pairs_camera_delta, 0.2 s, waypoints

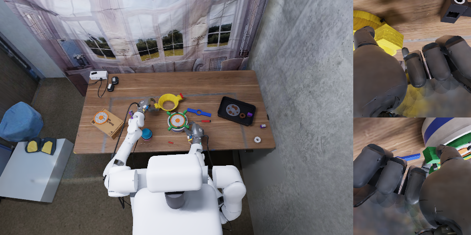R 73 67 1365, -45 -1 89, -66 67 -33, 13, tips -46 -155 228, -46 -176 229, -17 -148 130, 6 -146 128, 25 -145 122. L -161 -84 1470, 34 29 89, -43 -80 42, 62, tips -86 131 220, -88 206 219, -37 148 124, -17 150 123, 3 155 118. Camera 1335, -1 -46 -89

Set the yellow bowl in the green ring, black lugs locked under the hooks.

R: position x=-1 y=+1 z=+2 rotation rx=+0.0 ry=+0.0 rz=+0.0 grip=-13 index index_x=+0 index_y=+0 index_z=+0 middle middle_x=+0 middle_y=+0 middle_z=+0 ring ring_x=+0 ring_y=+0 ring_z=+0 | L: position x=+2 y=-1 z=+2 rotation rx=+0.5 ry=+0.0 rz=+0.0 grip=-43 thumb thumb_x=+5 thumb_y=+11 thumb_z=-1 index index_x=+6 index_y=-15 index_z=+1 middle middle_x=+0 middle_y=+0 middle_z=+0 ring ring_x=+0 ring_y=+0 ring_z=+0
